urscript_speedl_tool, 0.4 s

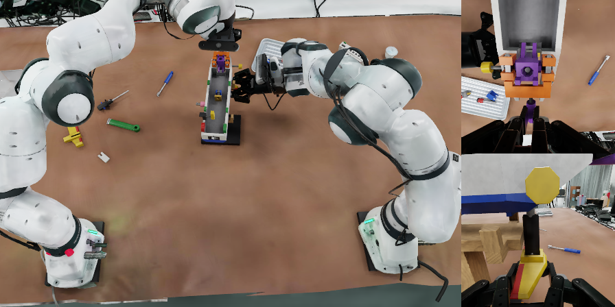R -16 1078 781, -96 26 4, 5 1 100, 48. L -27 930 854, 1 97 25, -100 0 3, 12. Camera 1221, 0 90 43, 100 0 0

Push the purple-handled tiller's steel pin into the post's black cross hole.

speedl(in_tool([0.000, 0.000, 0.000, 0.00, 0.00, 0.00]), a=5) # right
rq_move(231) # right
speedl(in_tool([-0.026, 0.001, -0.001, 0.00, 0.00, 0.00]), a=5) # left
rq_move(255) # left
